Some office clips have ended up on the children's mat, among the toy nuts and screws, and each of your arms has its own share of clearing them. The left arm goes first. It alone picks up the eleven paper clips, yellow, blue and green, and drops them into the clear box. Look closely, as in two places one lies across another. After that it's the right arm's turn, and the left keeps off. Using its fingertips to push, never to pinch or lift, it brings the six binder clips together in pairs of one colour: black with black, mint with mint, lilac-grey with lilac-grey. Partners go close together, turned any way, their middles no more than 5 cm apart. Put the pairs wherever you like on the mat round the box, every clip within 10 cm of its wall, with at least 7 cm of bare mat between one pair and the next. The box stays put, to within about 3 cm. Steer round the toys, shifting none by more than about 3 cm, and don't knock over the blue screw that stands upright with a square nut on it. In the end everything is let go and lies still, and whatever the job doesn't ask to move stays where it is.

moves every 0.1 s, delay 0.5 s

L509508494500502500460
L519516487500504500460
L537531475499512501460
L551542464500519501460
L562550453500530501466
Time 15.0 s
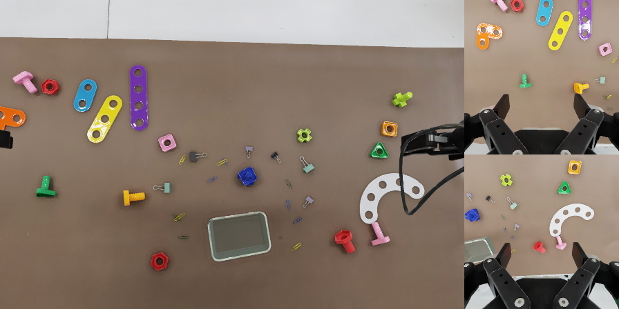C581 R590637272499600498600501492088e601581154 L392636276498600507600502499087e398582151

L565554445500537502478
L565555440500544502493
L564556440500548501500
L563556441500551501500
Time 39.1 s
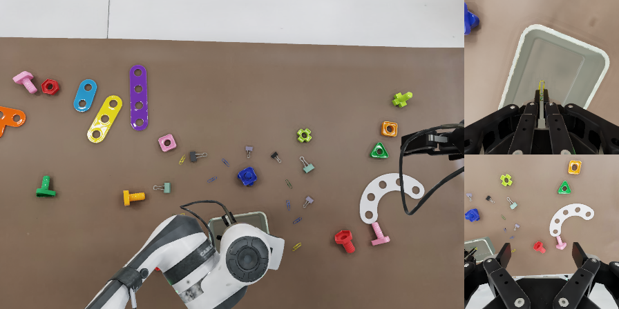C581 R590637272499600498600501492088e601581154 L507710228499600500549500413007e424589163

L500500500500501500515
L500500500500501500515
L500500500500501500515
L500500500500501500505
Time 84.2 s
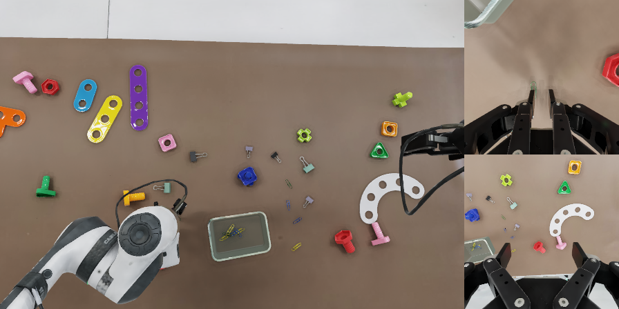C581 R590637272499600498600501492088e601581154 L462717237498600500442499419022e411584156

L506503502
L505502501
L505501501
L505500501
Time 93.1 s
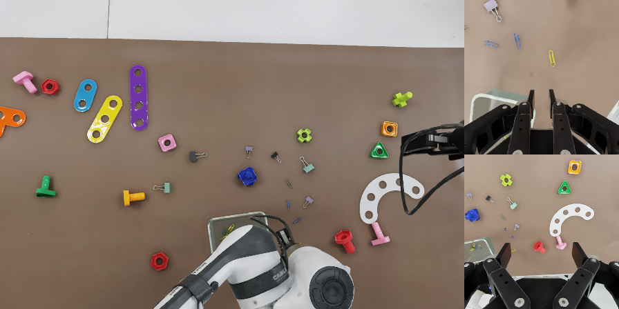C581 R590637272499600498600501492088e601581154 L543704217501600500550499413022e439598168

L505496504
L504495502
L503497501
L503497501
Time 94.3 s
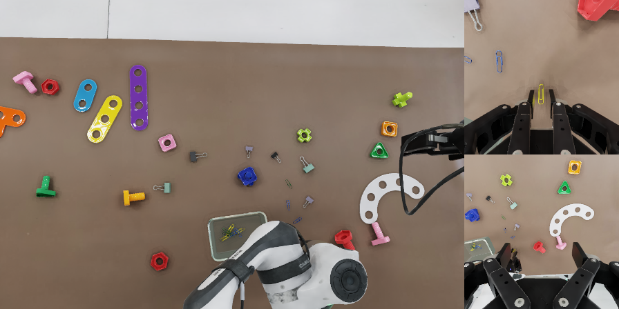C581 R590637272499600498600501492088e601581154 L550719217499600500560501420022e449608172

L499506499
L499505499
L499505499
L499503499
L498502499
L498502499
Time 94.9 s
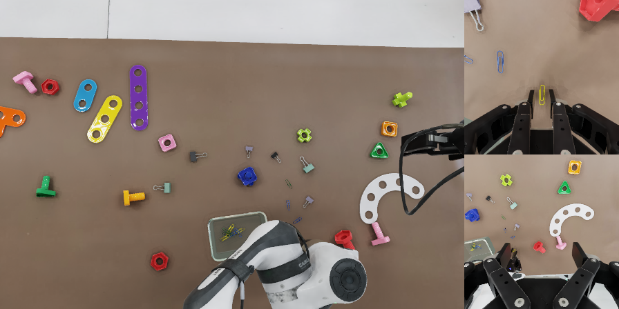C581 R590637272499600498600501492088e601581154 L550720218499600500561501420022e450608172

L498502499
L498502499
L498502499499500500486
L498502499499500500486
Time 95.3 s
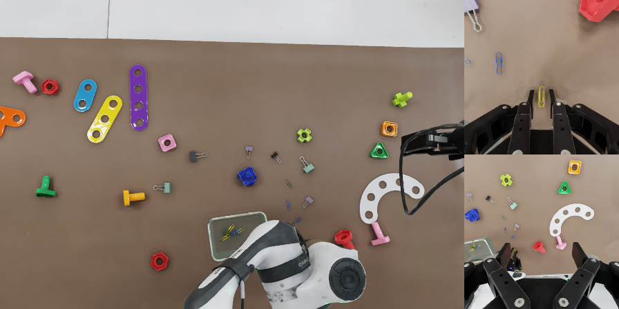C581 R590637272499600498600501492088e601581154 L550720218500600500561501420022e450608172

L498502499499500500487
L497500499
L498500499
L498500499
L497500499
L497500499
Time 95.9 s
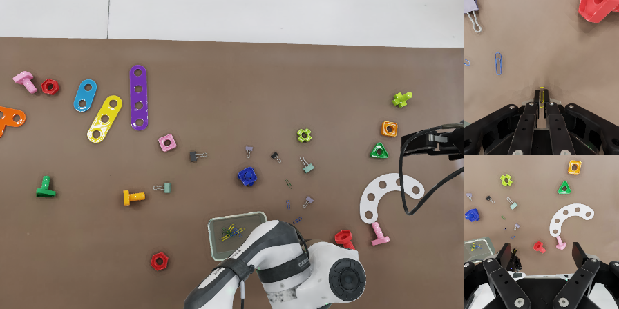C581 R590637272499600498600501492088e601581154 L551720218500600500561500420008e450608172

L498500499
L498500499
L497500499499500500492
L497500499499500500492
L497500499499500500493
L497500499
L497500499
L497500499
L497500499
L497500499
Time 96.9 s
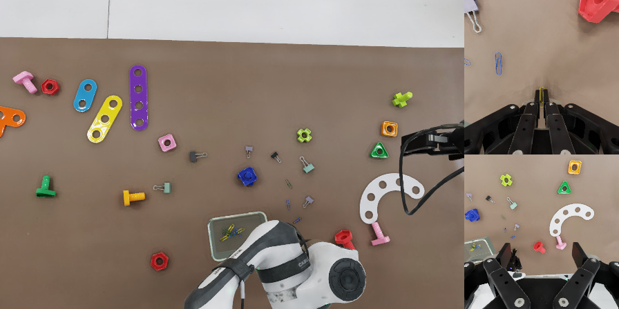C581 R590637272499600498600501492088e601581154 L551720218500600501561500420007e449607172

L497500499
L497500499
L495488499
L494476500
L480457503
L467438506
L449428508
L436425508
L424440506497502500493
L417456505496502499493
L426492500496502499493
L439520497496502499493
L463537493497502498493
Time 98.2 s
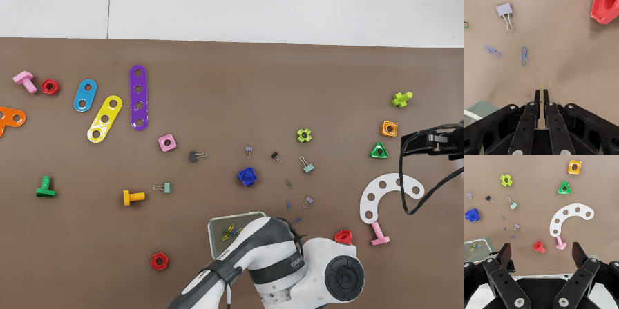C581 R590637272499600498600501492088e601581154 L541706224499600503562503421007e441601169

L482542491497502498493
L495525491497502497493
L503509495498502497493
L506497498498501497493
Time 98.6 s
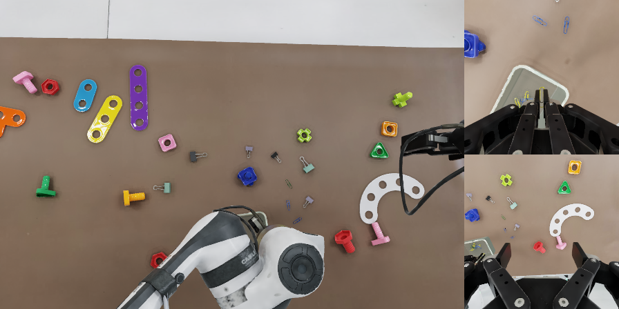C581 R590637272499600498600501492088e601581154 L519700229498600502562503421007e430592165

L507492500498501498493
L507492500498501498493
L507492500498501498493
L507492500498501498493
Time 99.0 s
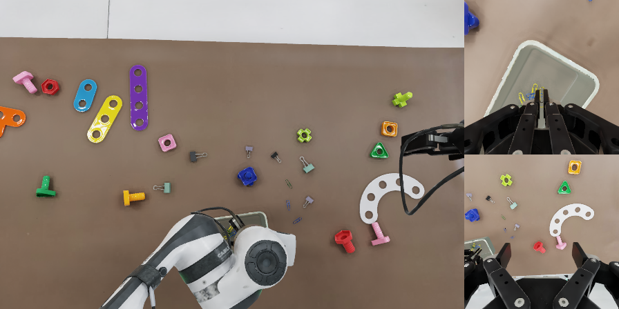C581 R590637272499600498600501492088e601581154 L513712227498600501561502421007e428591165

L505493500
L503494500
L500497499
L498498499
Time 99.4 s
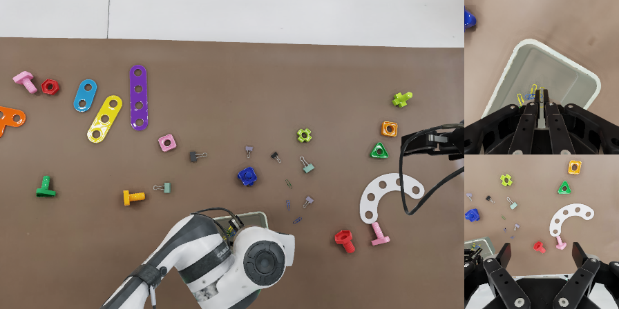C581 R590637272499600498600501492088e601581154 L513712227499600501561502421007e428591165

L498500499
hold
hold
hold
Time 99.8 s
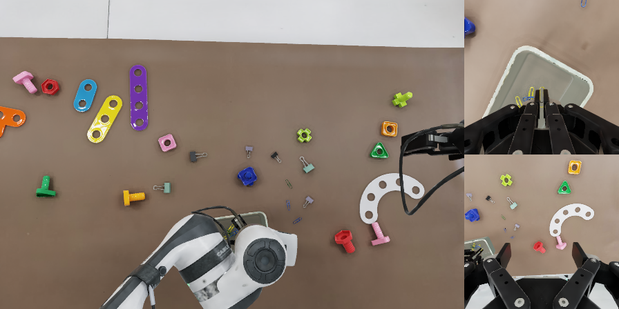C581 R590637272499600498600501492088e601581154 L515710227501600500561500420007e428591165

hold
L500500499500500500515
L500500499500500500515
L500500499500500500515
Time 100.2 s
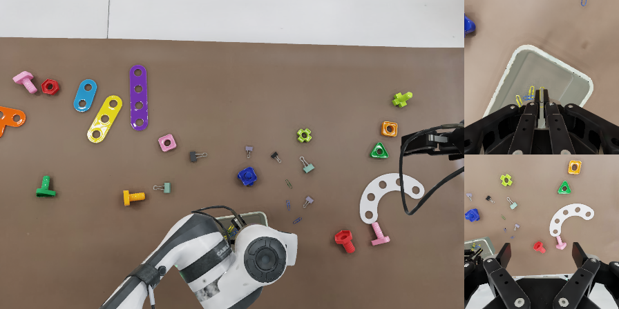C581 R590637272499600498600501492088e601581154 L515710227500600500561500421007e428591165

L500500499500500500505
hold
hold
hold
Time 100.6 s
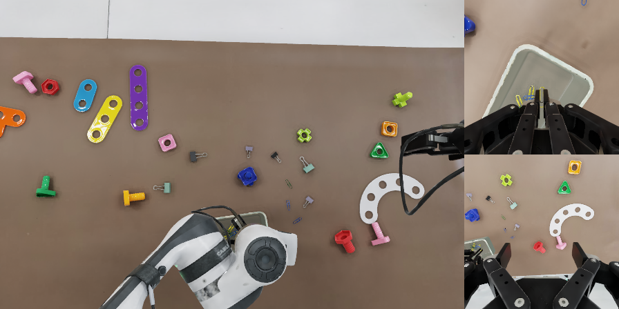C581 R590637272499600498600501492088e601581154 L514710227500600500561500421017e428591165

hold
hold
hold
hold
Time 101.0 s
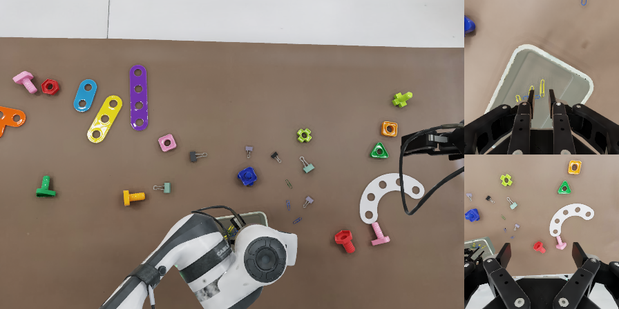C581 R590637272499600498600501492088e601581154 L515710227500600499561500421022e428591165

L501488501
L502476501
L519460505500502500500
L535448509
L559463515501504500500
L578484519500505499500
L587520523500504500500
L589549528500504501500
L572569529
L554575528
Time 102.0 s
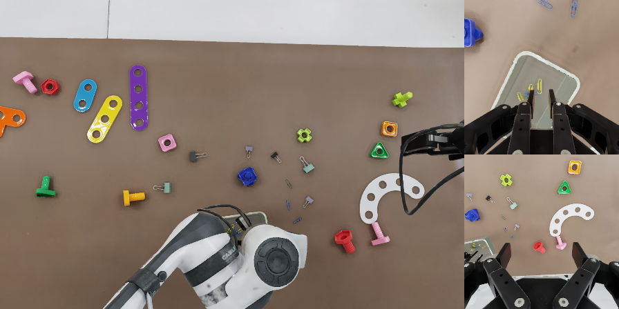C581 R590637272499600498600501492088e601581154 L521697228500600500559500419022e430592165

L532564524502498502500
L518548522503498501500
L510526519505497501500
L506511517505498501500
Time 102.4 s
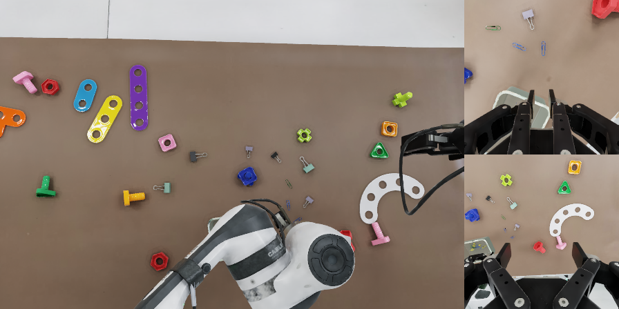C581 R590637272499600498600501492088e601581154 L543701230502600498553497416022e441601171

L505503515506498500500
L504502515505498500500
L502504514505498501500
L502505513505498501500
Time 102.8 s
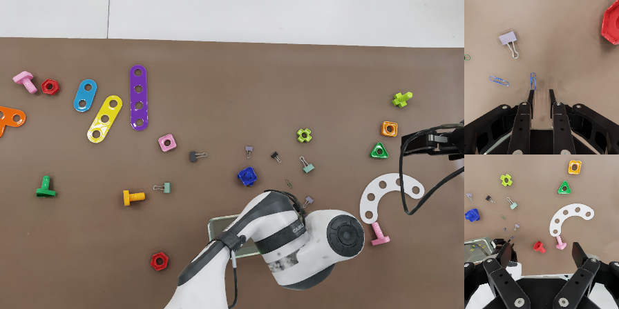C581 R590637272499600498600501492088e601581154 L550718232500600495553496415022e450613178

L502506511504498501500
L503508508
L503508504
L503507502
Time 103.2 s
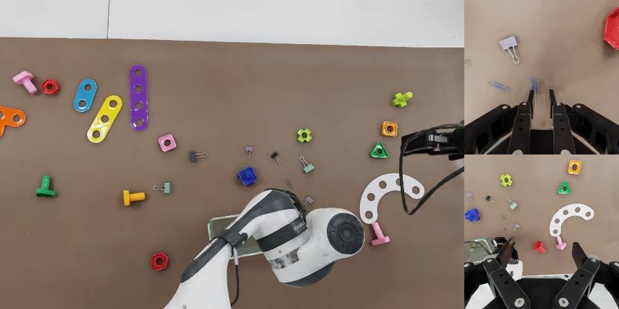C581 R590637272499600498600501492088e601581154 L550717233500600497553497415022e451615179

L502505501
L502504500
L501502500
hold
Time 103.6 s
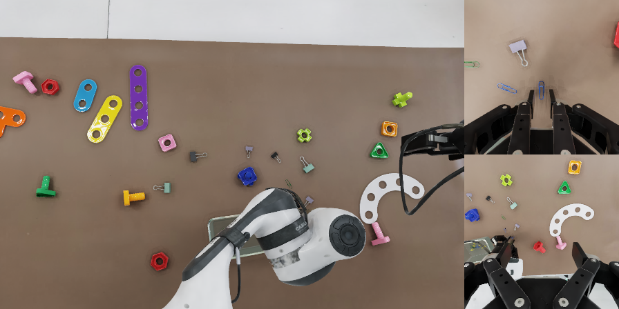C581 R590637272499600498600501492088e601581154 L551719236499600500555500416022e452615179

hold
hold
L501501500500500499485
L501501500500500499485
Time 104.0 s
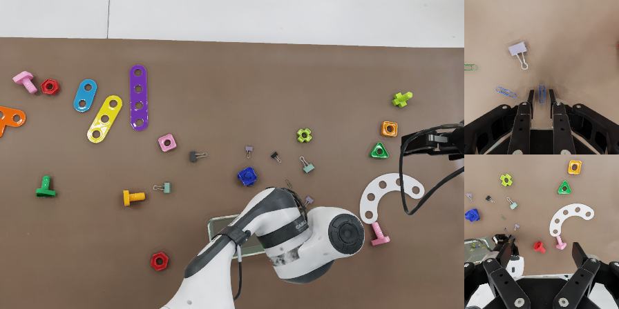C581 R590637272499600498600501492088e601581154 L551720236499600500555500416022e452616180

L501501499500500500487
hold
hold
hold
hold
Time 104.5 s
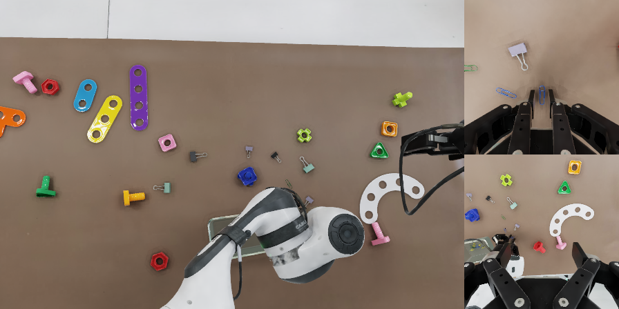C581 R590637272499600498600501492088e601581154 L551720236500600500555500416008e452616180

hold
hold
L499501499499500500492
L499501499499500500492
L499501499499500500493
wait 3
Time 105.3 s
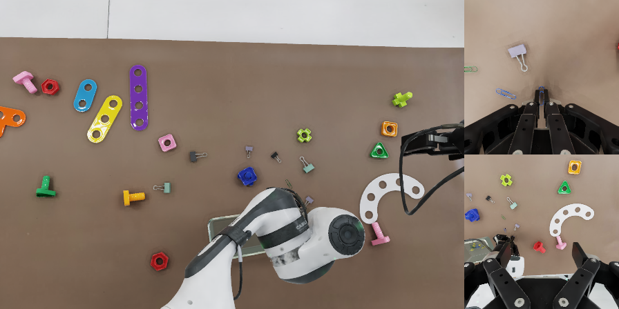C581 R590637272499600498600501492088e601581154 L551720236500600500555500416007e452616180

hold
L497488499
L495476499
L481457496
L468439493
L449429488
L432427482
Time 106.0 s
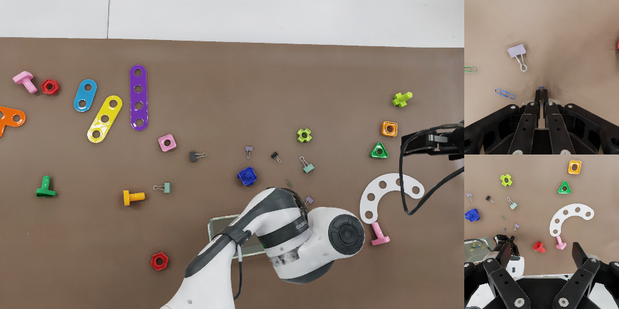C581 R590637272499600498600501492088e601581154 L551720236500600500555500416006e452616180

L416442474
L406458469
L413494469
L426523472
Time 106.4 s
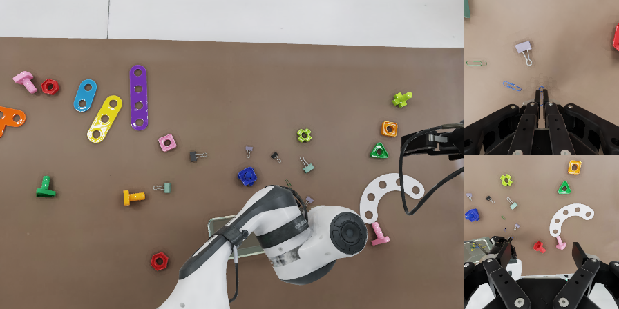C581 R590637272499600498600501492088e601581154 L548711237499600500556500417006e447611178

L450541477499501497494
L469546481499501497494
L483530487499501497494
L491511492499501497494
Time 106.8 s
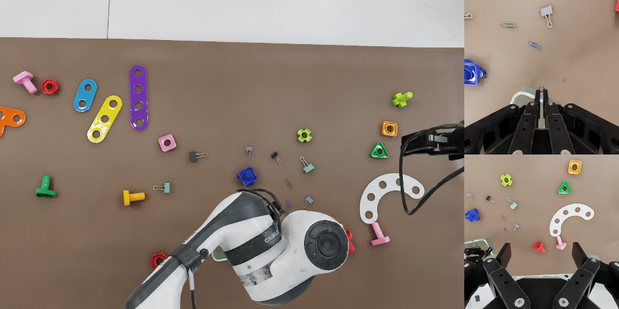C581 R590637272499600498600501492088e601581154 L527697234497600500555502417006e435597171

L496499497500500497494
L498494500500500496494
L498493500500500496494
L497494500500500497494
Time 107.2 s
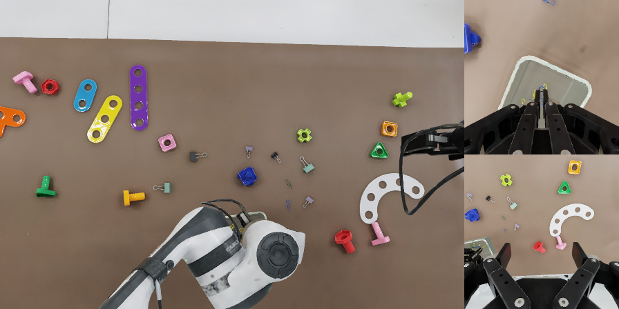C581 R590637272499600498600501492088e601581154 L515712228497600500555501416006e429592167

L496494499
L495494498
L495495497
L496496497
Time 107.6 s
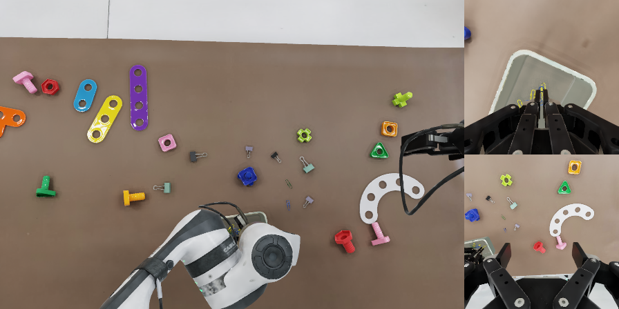C581 R590637272499600498600501492088e601581154 L516712228498600500555501416006e429592167

L498497497
L500499498
L502501499
L502502500
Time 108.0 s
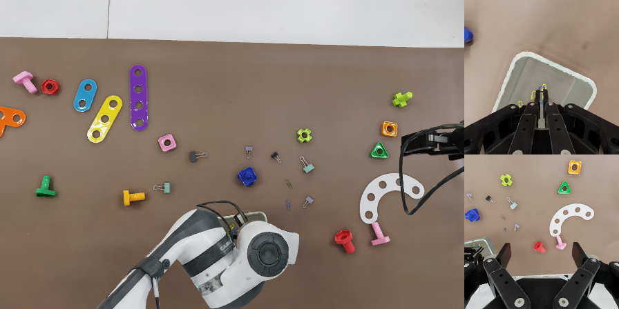C581 R590637272499600498600501492088e601581154 L515711229500600499555500417006e428592167

L502502500
L502502501
L501502501
L501502501
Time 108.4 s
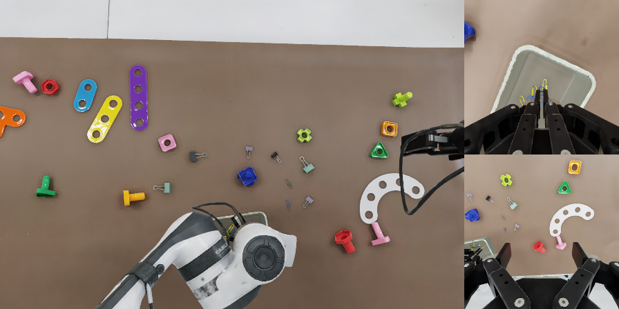C581 R590637272499600498600501492088e601581154 L514710228500600500555500416006e427591165

L502502501
L502502501
L502502501
L502502501
L502502501
L502502501
L502501501
L502501501
L502500501
L502499501
L502499501
L502499501
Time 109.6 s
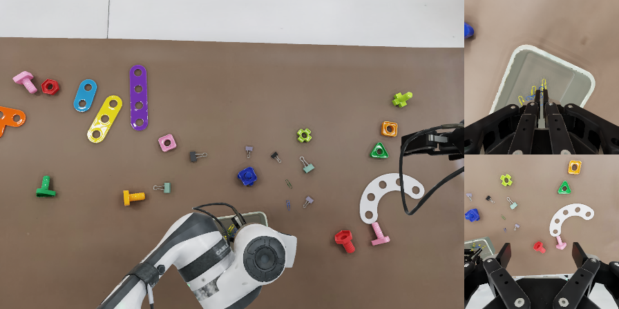C581 R590637272499600498600501492088e601581154 L514711228500600500555500416006e428591165

L501499501500500500516
L501499501500500500516
L500500500500500500516
L500500500500500500505
hold
